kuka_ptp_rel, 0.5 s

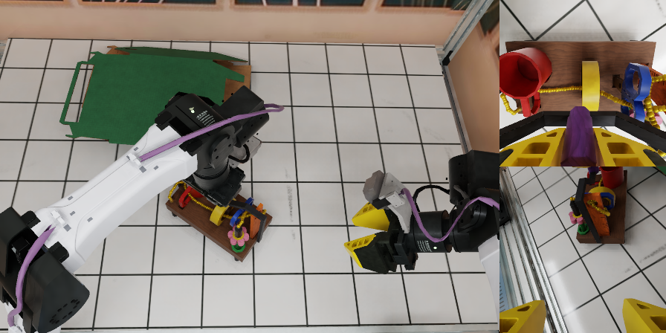R joints -7 65 61 -80 -51 -62, 193 -205 227, 18 76 -63, 86 -43 -29, 50. L joints -45 118 114 -81 -1 -8, 295 13 165, 8 -6 -99, -60 -80 0, 18. Camera 1 -4 859, 44 -5 -90, -3 -100 5

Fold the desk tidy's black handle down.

L: PTP_REL {A1 0.82, A2 -5.29, A3 -3.88, A4 -1.18, A5 -1.43, A6 -11.75}
L: GRIP(3.0)
